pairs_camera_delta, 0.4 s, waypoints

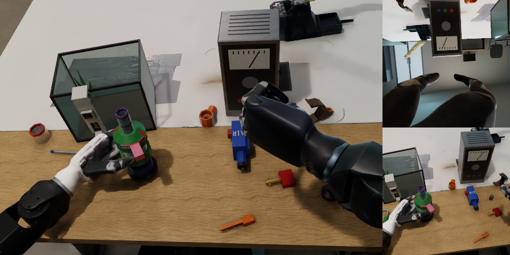R 113 -41 603, 2 -48 87, -100 6 6, 23, tips -19 77 180, -21 127 189, -26 87 129, -44 91 126, -64 96 121. L -117 39 797, 93 -14 -34, 11 -78 62, 49, tips 10 88 159, 9 164 163, 19 114 109, 37 109 105, 54 114 103. Camera 710, -14 -63 -76

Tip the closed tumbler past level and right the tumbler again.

R: position x=+0 y=+0 z=+0 grip=+4 thumb thumb_x=+0 thumb_y=+1 thumb_z=+0 | L: position x=+4 y=+8 z=+8 rotation rx=-0.2 ry=+0.6 rz=+0.1 grip=-49 thumb thumb_x=+0 thumb_y=+0 thumb_z=+0 index index_x=+0 index_y=+0 index_z=+0 ring ring_x=+0 ring_y=+0 ring_z=+0
